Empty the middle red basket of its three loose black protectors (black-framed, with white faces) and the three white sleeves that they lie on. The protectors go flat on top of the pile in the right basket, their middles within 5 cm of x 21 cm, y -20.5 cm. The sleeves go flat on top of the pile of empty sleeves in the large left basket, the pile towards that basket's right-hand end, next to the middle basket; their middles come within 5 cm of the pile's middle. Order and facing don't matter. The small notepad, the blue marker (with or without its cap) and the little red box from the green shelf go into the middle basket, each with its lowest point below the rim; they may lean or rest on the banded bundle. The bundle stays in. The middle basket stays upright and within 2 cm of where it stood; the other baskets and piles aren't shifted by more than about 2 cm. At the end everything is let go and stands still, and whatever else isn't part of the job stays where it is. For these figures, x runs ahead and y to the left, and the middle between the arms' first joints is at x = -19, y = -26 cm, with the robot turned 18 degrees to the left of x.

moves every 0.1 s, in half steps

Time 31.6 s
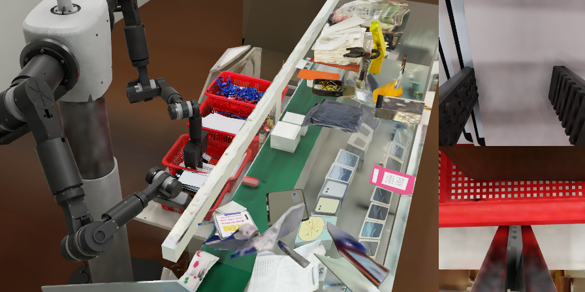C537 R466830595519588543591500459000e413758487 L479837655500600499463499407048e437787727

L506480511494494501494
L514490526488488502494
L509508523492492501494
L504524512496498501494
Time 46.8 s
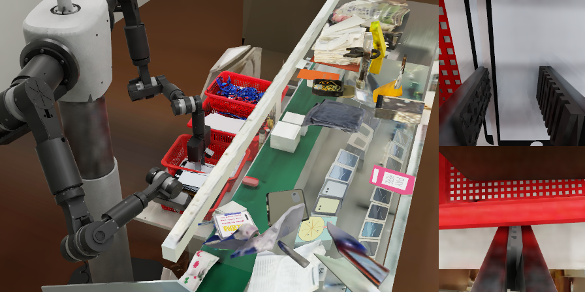C537 R466830595519588543591500459000e413758487 L482838664501600499465499406032e437788734

L504492512
L501482504
L497486492500500500540e492500483
L495496482500500500540e489502477
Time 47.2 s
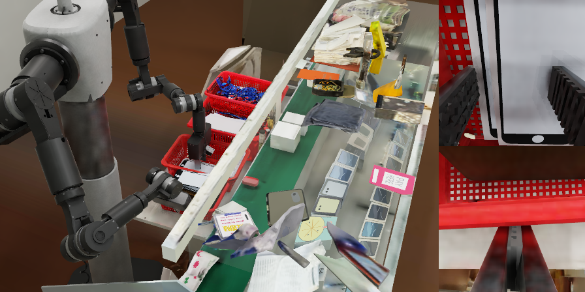C537 R466830595519588543591500459000e413758487 L482837665501600500465500406058e437788734

L490498475500500502531
L490498475500500500510
L493504481
L494510489
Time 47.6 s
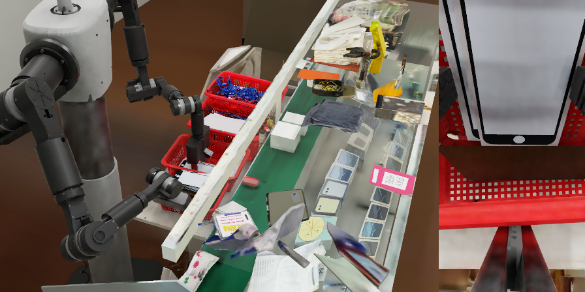C537 R466830595519588543591500459000e413758487 L481837661501600500465500406078e436788731

L497508496
hold
hold
hold
L497500496
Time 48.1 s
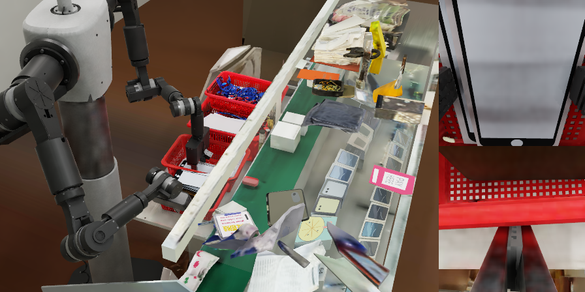C537 R466830595519588543591500459000e413758487 L481838661501600500465500406078e436788730

L497500492500502500500
L497500494
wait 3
L500502500
L500504500
